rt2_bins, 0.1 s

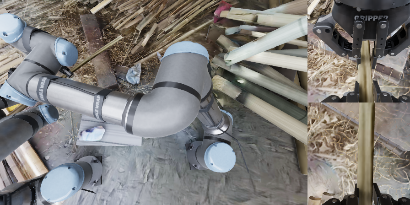R 482 345 183, 16 4 -99, -69 -71 -14, 23. L 443 385 187, 62 -51 -60, -70 -70 -13, 23. Camera 75 -1 765, 33 -11 -94, -13 -99 7

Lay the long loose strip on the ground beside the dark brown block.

0 128 127 133 128 128 128 132 128 128 128 128 128 128 255
